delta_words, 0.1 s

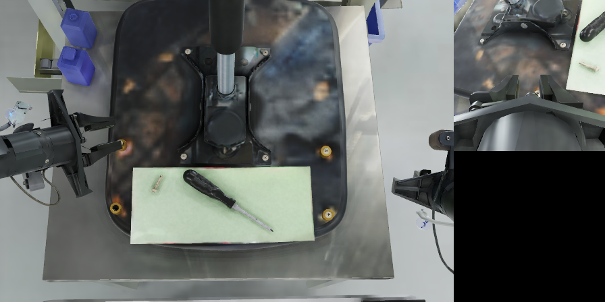R 321 792 203, 5 88 48, -99 -1 11, 23. L -188 784 275, 66 63 40, 27 30 -92, 23. Camera 919, 0 95 30, 100 0 0

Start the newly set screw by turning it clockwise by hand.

R right 0 tipaway 0 open 1 L up 5 away 3 tipaway 5 cw 7 tipleft 10 open 1
